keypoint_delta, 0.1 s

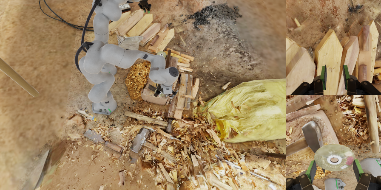R 120 1270 671, -20 98 10, -59 -3 -80, 79. L 39 1242 1556, 29 95 9, 84 -21 -50, 37. Camera 1524, 0 89 45, 100 0 0

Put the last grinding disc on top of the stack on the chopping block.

R526505598481491508509502515 L500500500496501502504499498
